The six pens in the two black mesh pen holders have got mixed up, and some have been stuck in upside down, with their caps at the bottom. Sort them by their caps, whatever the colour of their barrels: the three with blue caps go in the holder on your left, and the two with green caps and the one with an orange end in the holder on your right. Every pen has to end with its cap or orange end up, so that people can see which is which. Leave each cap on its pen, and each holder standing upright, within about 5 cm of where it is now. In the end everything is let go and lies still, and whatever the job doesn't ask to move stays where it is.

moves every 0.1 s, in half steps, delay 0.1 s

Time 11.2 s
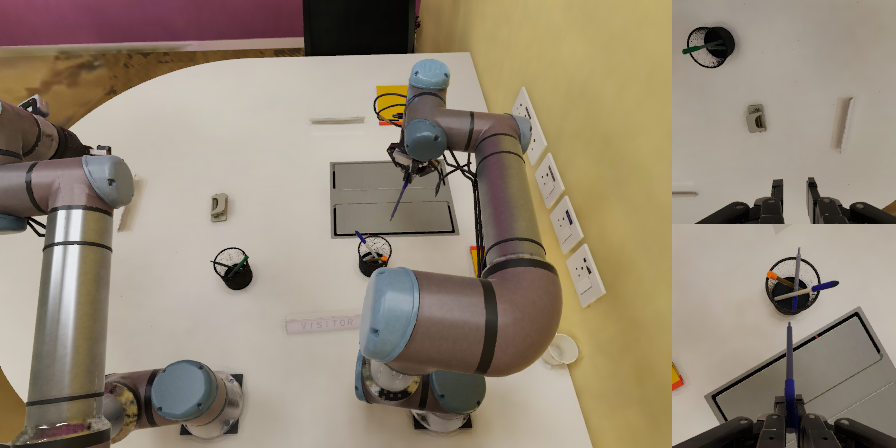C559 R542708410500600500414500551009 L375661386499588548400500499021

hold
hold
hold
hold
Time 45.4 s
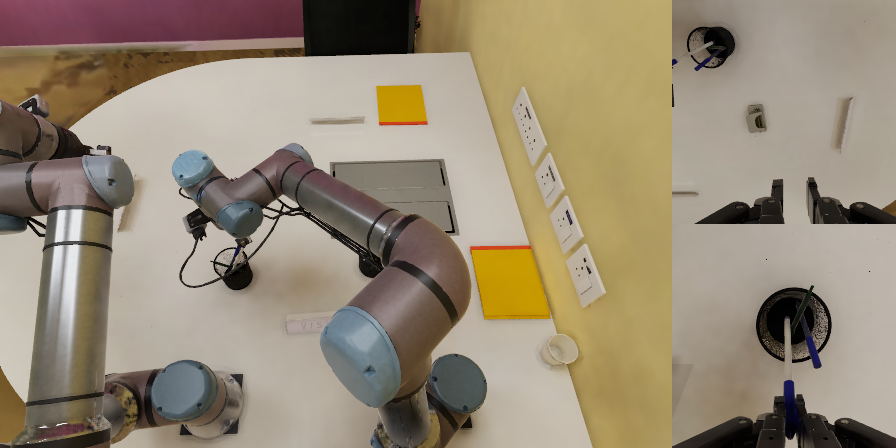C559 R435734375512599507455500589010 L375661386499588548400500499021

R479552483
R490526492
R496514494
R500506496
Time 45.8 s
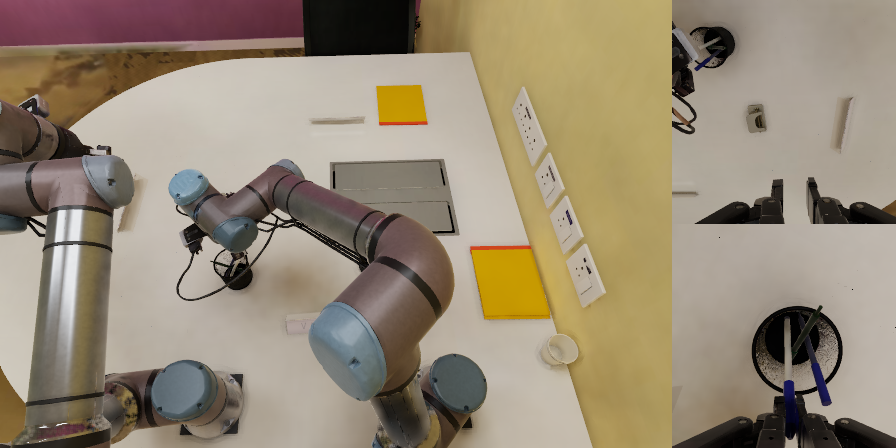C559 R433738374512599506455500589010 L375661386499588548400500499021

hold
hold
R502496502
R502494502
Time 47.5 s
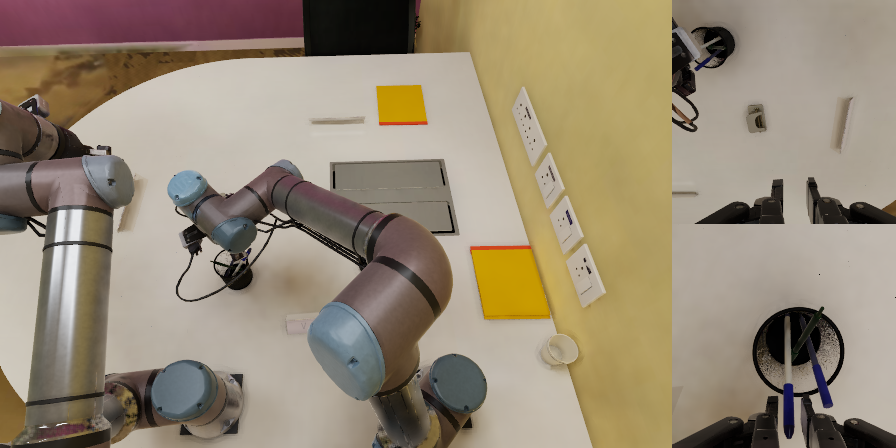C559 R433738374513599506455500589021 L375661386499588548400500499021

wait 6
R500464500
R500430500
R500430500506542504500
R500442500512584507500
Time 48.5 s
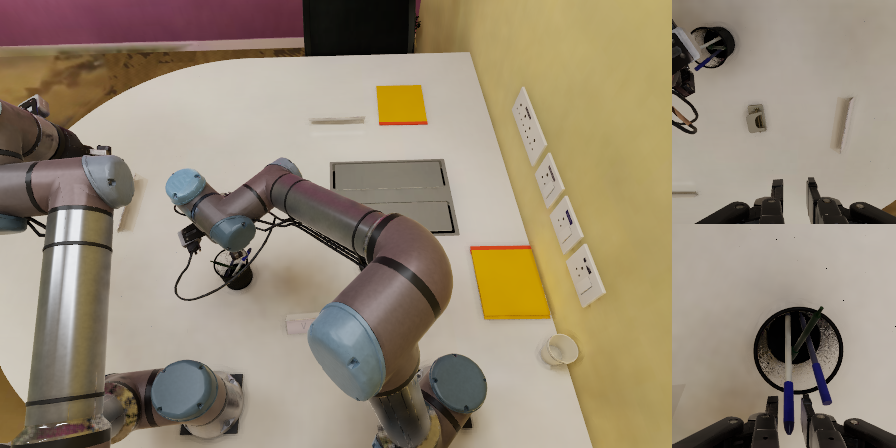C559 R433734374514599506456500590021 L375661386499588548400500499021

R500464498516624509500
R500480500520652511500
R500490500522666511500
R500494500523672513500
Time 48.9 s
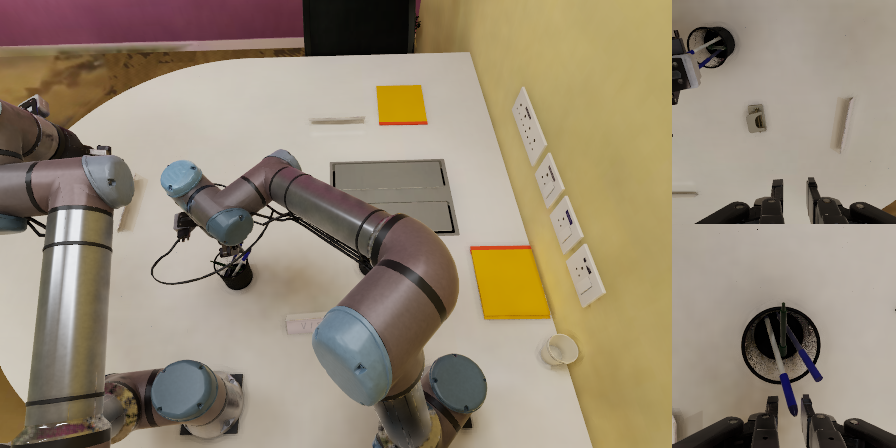C559 R433730374513599506515492599021 L375661386499588548400500499021

R500496500518634509500
R502496500514594507500
R500498500508556504500
R502498500504528502500
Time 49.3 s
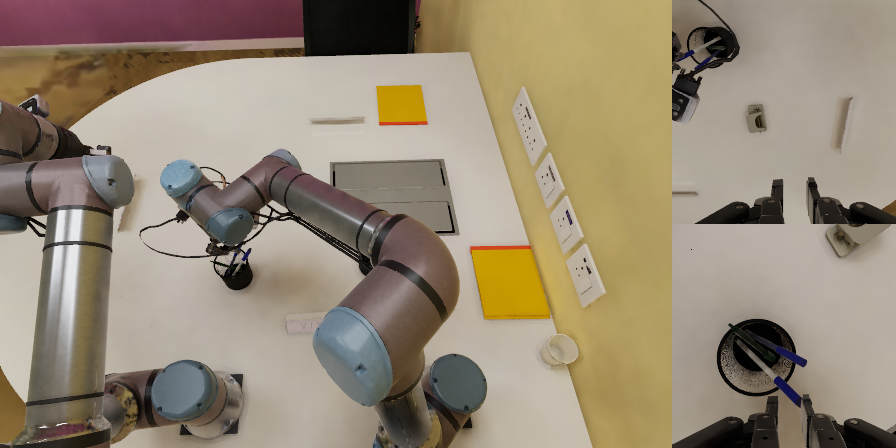C559 R433730374513599506556488582021 L375661386499588548400500499021

R500498500502512500500
hold
hold
hold
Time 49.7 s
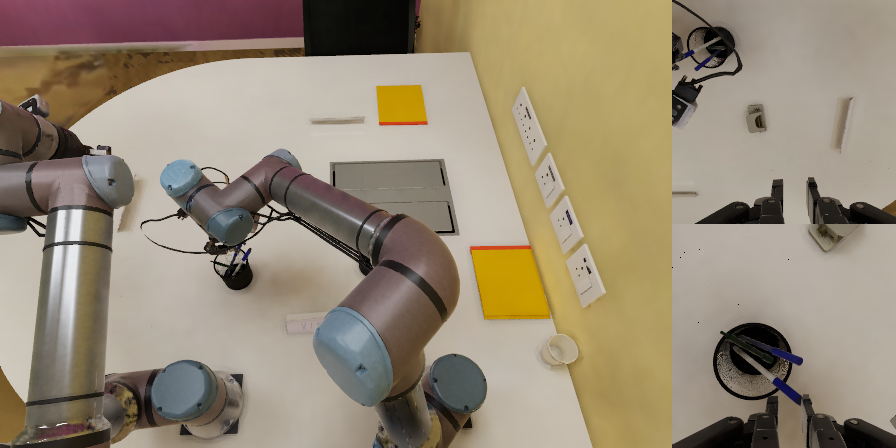C559 R433730374513599506560487579021 L375661386499588548400500499021

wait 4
R516500507500506502500
R557498523500524504500
R620496542502550506500
R692494553502582510500
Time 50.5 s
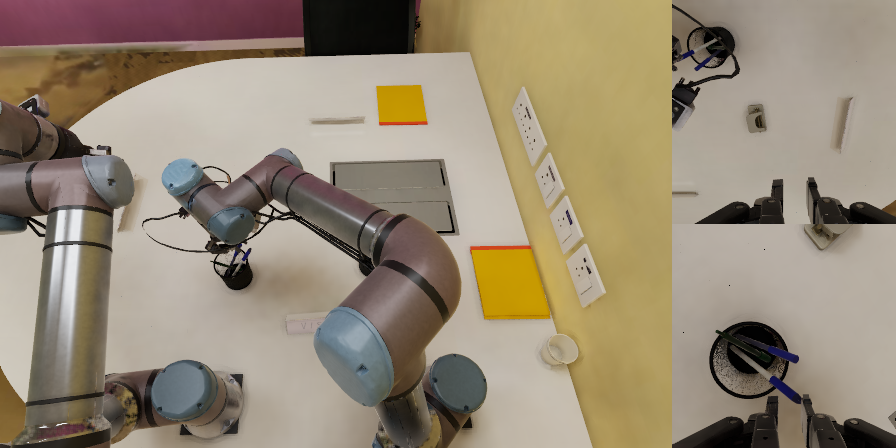C559 R437729375513599506564487576021 L375661386499588548400500499021

R756498554503610514500
R714500540501592512500
R743510523503608512500
R760520500503620514500
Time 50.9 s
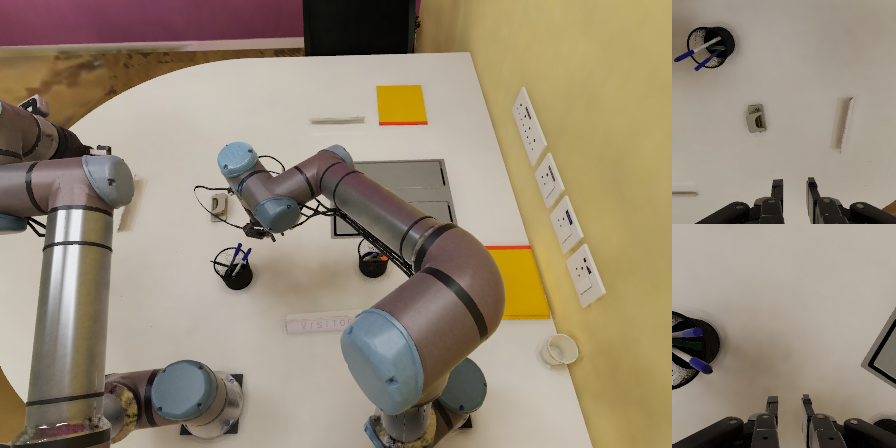C559 R464729382510600502589490544021 L375661386499588548400500499021

R709520493502598510500
R721530472503610512500
R714542454503614512500
R707550439503616512500
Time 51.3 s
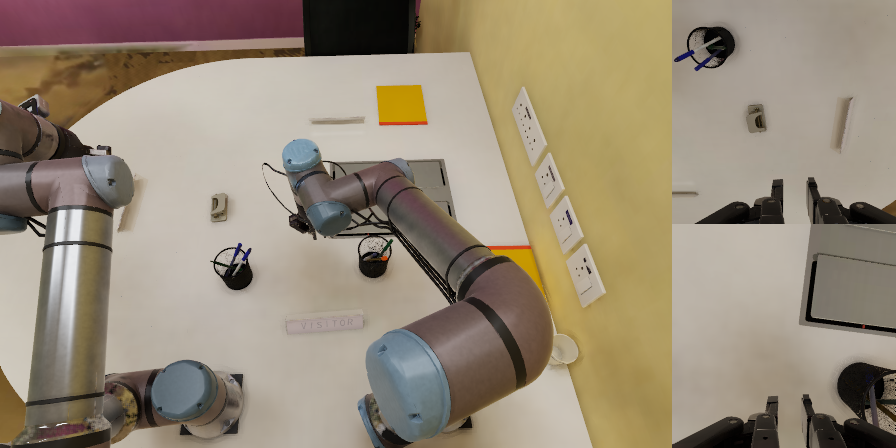C559 R491731381505600500600495501021 L375661386499588548400500499021

R683552434503608512500
R639546442502586510500
R588532458502558506500
R549522474500534504500
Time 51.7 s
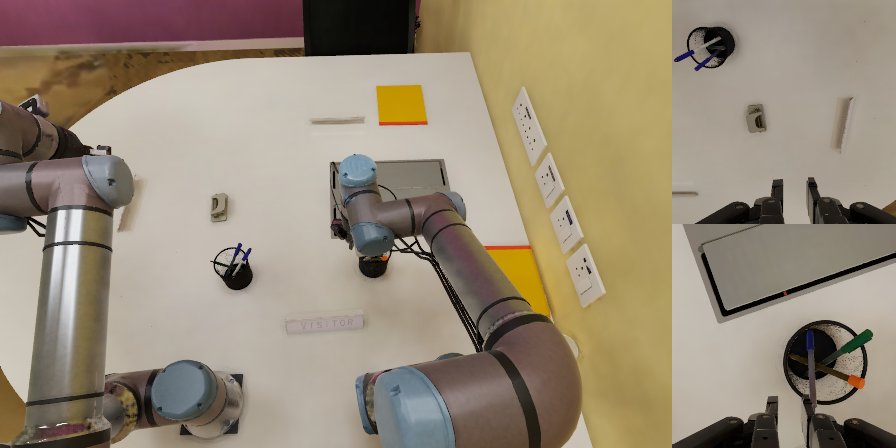C559 R512737374501600500591499460021 L375661386499588548400500499021

R525512485500518502500
R512506493500510502500
R506504496
hold
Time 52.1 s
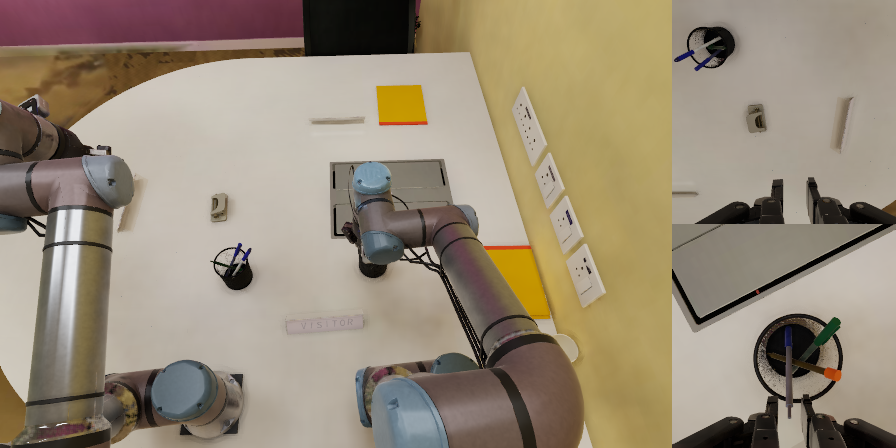C559 R515738372500600500588500453021 L375661386499588548400500499021

hold
hold
hold
hold
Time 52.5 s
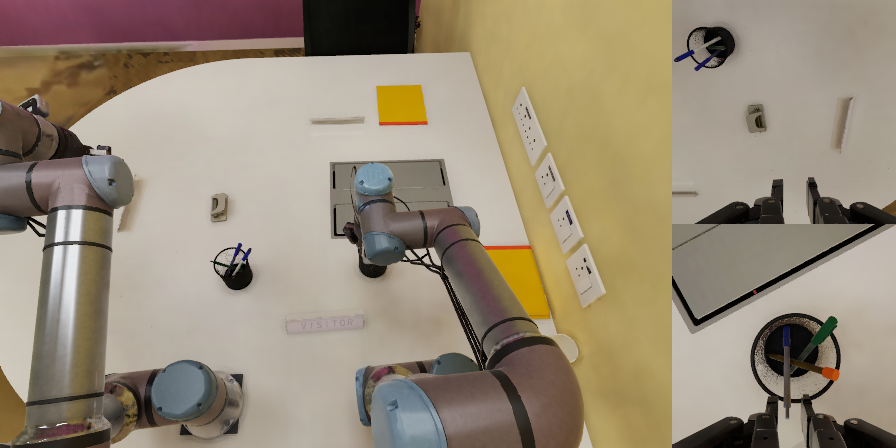C559 R515738372500600500588500452021 L375661386499588548400500499021

hold
R498514500
R498544500
R496558498
R498552498
R498538498
R500522498
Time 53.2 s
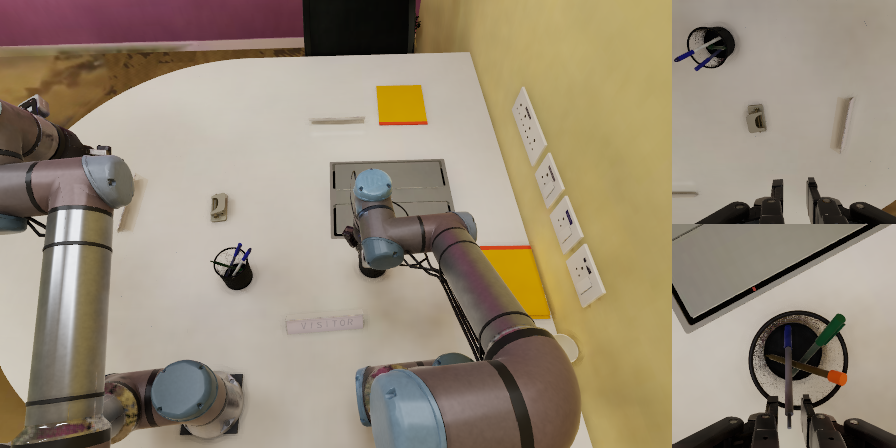C559 R515744372500600500588500452021 L375661386499588548400500499021

R500512498
R500506498
hold
hold
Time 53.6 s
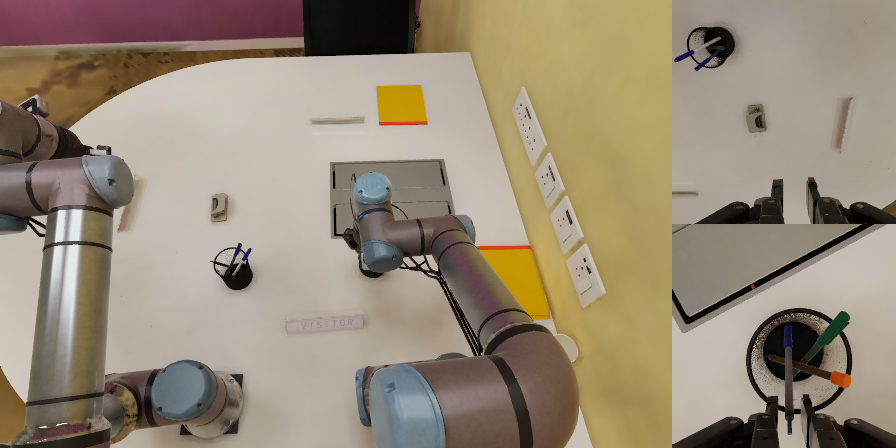C559 R515746372500600500588500452021 L375661386499588548400500499021

hold
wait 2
R500500500500500500479
R500500500500500500479
R500500500500500500479
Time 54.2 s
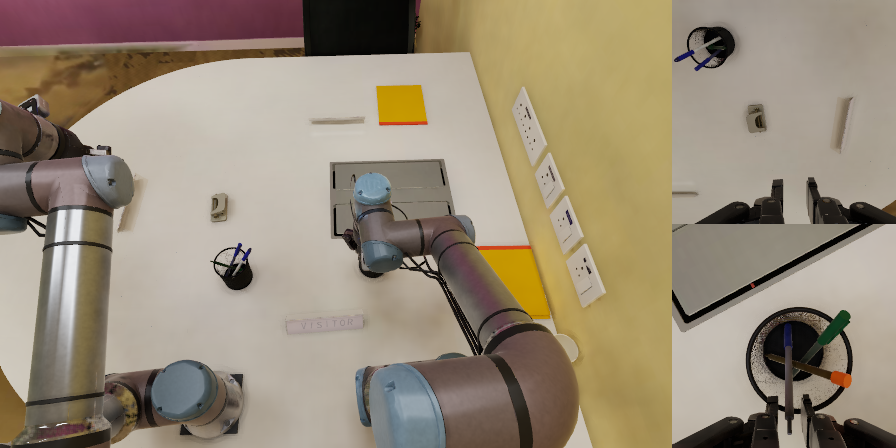C559 R515746372500600500588500452021 L375661386499588548400500499021

hold
R500500500500500500485
R500500500500500500493
R500500500500500500493
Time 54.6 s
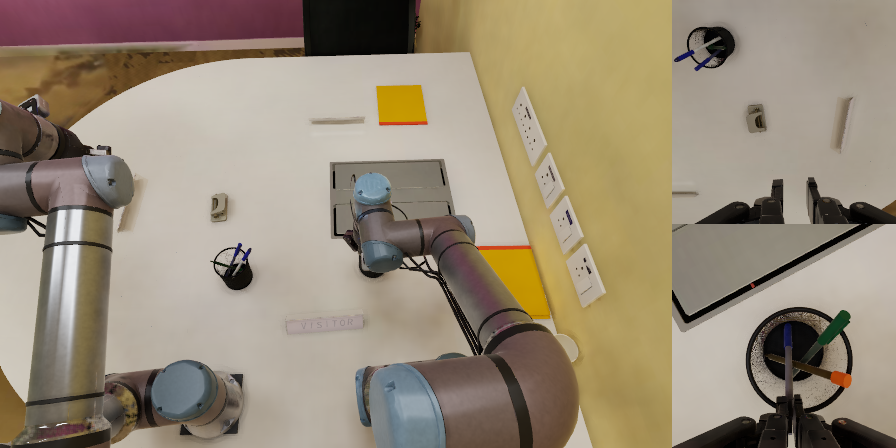C559 R515746372500600500588500452007 L375661386499588548400500499021

R500500500500500500493
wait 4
R498488498
R496476494
R485442475
R476412459
R467388442
R463372432
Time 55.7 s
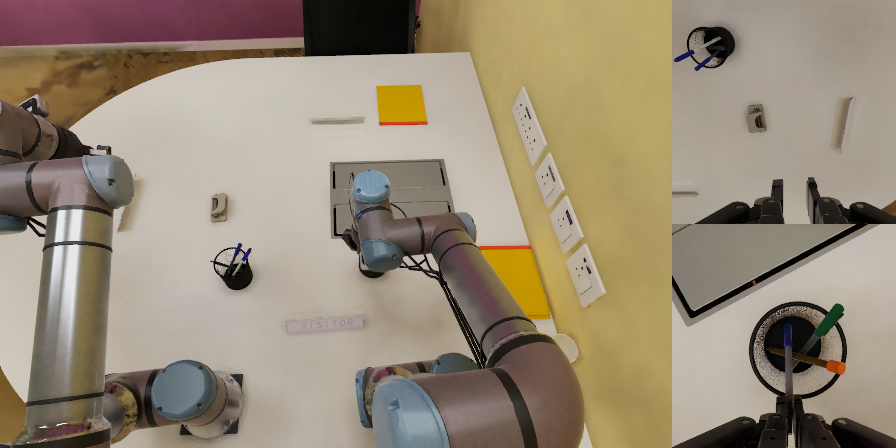C559 R513739368500600500588500452007 L375661386499588548400500499021

R459364426
R459360424
R459358422
R459358422
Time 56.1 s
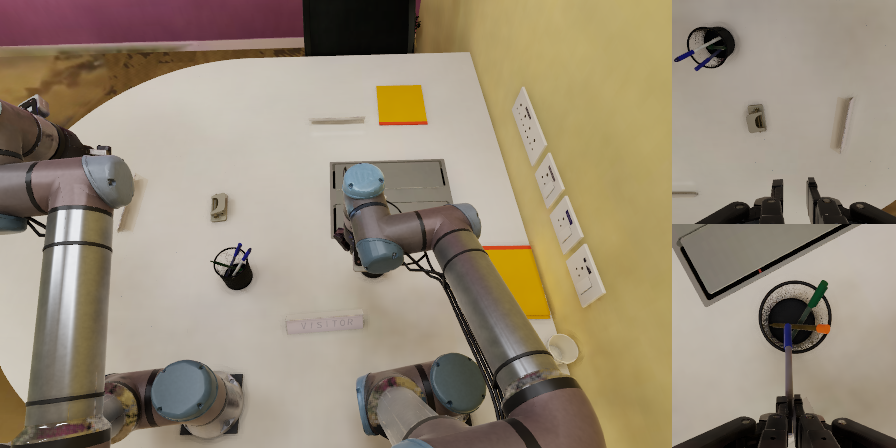C559 R508721358500600500588500452007 L375661386499588548400500499021

R469392441
R480426459
R489456475
R495476488
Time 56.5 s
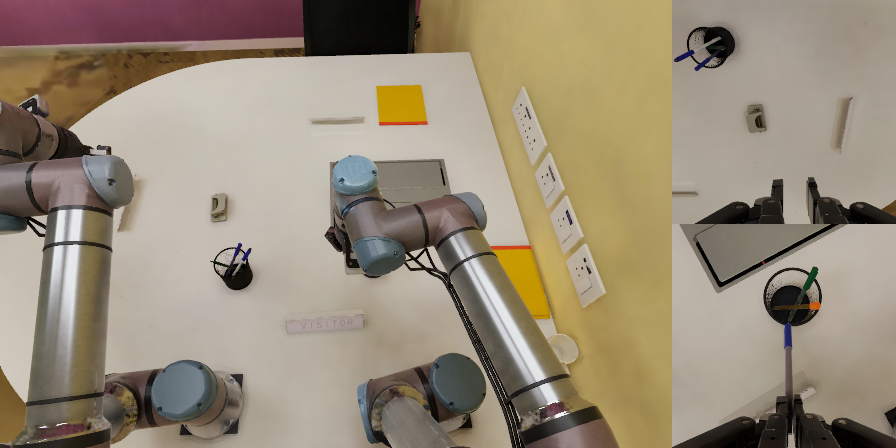C559 R505711353500600500588500452007 L375661386499588548400500499021

R496488494
R498492498
R500496500
hold
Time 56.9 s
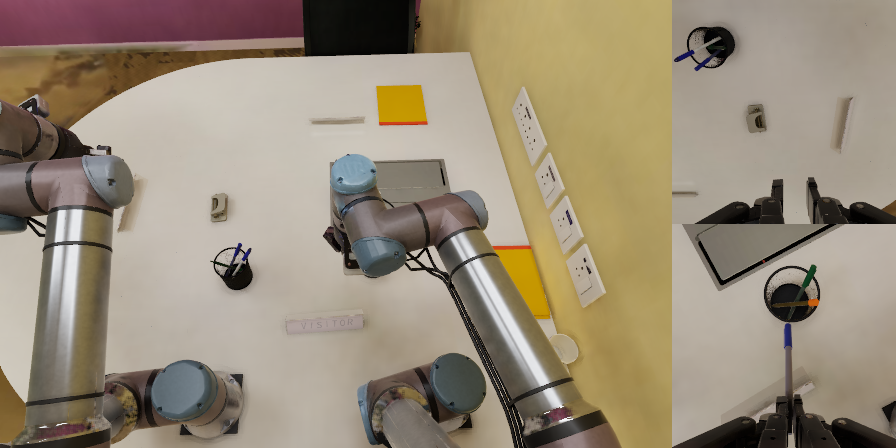C559 R504709352500600500588500452007 L375661386499588548400500499021

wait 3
R498502504
R489506514504494502493
R479510529510486506493
R464514546515476513493
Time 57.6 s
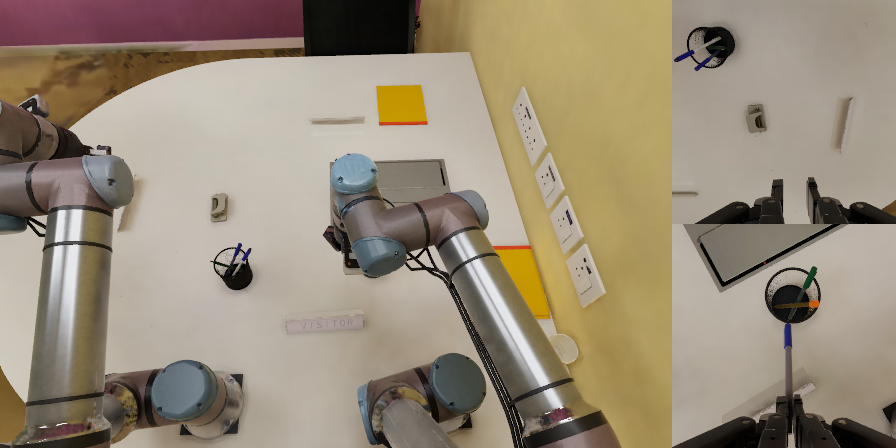C559 R504709353499600501588501453007 L375661386499588548400500499021

R449518562521466517493
R436520577529456521493
R426518589535446524493
R418516596543438524493
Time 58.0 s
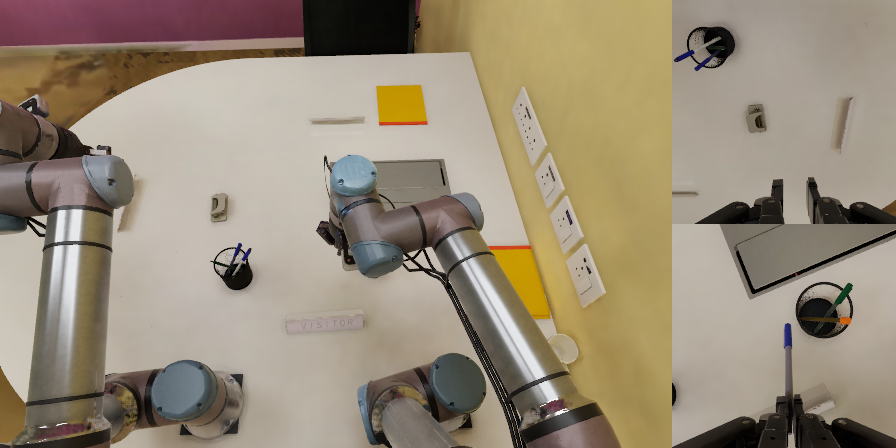C559 R498711361491599510594512467007 L375661386499588548400500499021

R411510600549432524493
R407504600557428523493
R406496596563424519493
R408488588567422517493
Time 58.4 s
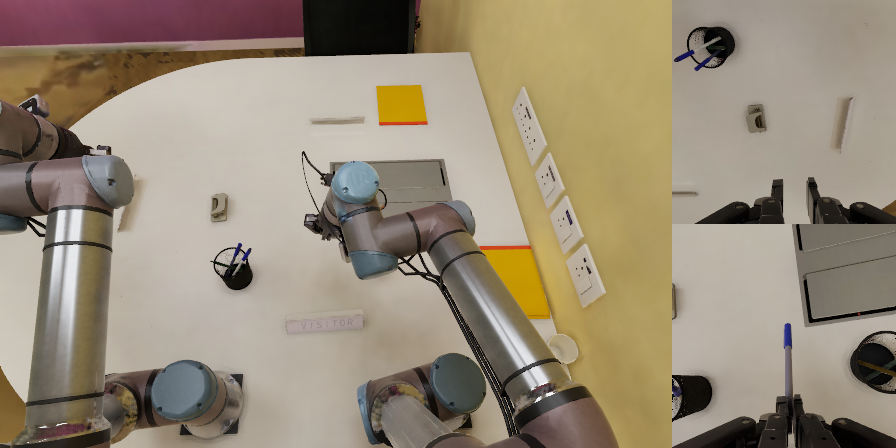C559 R487712374476593526597525499007 L375661386499588548400500499021

R410480578571422513493
R415474566572424509493
R422468552574428505493
R428466541572434503493
